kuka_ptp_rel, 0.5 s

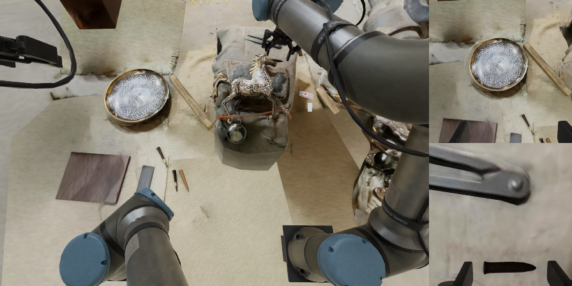R joints -75 -127 -71 -81 94 23, 699 -238 286, -14 2 -99, -16 -99 0, 77. L joints -46 -53 -109 -85 72 40, 372 358 606, 50 2 -87, 1 -100 -2, 88. Camera 70 4 923, 38 1 -93, 0 -100 -1

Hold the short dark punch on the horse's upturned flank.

R: PTP_REL {A1 0.04, A2 -0.13, A3 -0.63, A4 0.79, A5 0.01, A6 0.04}
R: GRIP(77.6)
